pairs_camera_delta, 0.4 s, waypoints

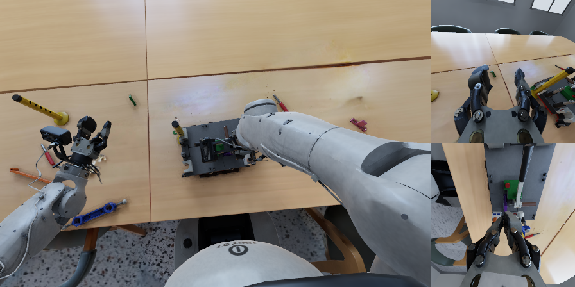R 54 17 727, -22 24 95, -16 -97 21, 0. L -364 -66 701, 26 -91 32, 96 20 -22, 52. Camera 909, 0 -21 -98

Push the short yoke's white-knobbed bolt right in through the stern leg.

R: position x=-39 y=-18 z=+19 rotation rx=+0.5 ry=+3.3 rz=-1.5 | L: position x=-56 y=-12 z=-5 rotation rx=-2.6 ry=-0.3 rz=-3.6 grip=+1
